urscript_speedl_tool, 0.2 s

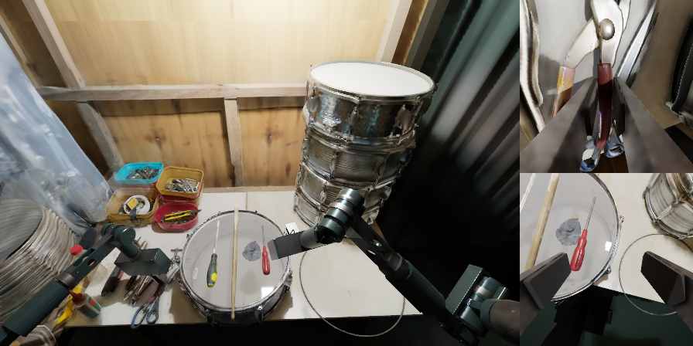R 86 575 368, -14 88 45, 96 0 29, 78. L -359 815 391, 26 97 -2, 96 -26 -7, 14. Base. Camera 834, 0 63 78, 100 0 0

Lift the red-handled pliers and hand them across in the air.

speedl(in_tool([0.015, -0.161, -0.023, 0.10, 0.13, -0.10]), a=5) # right
rq_move(5) # right
speedl(in_tool([0.003, -0.002, 0.000, 0.02, 0.00, -0.02]), a=5) # left
rq_move(255) # left
set_base([0.000, 0.000, 0.00])
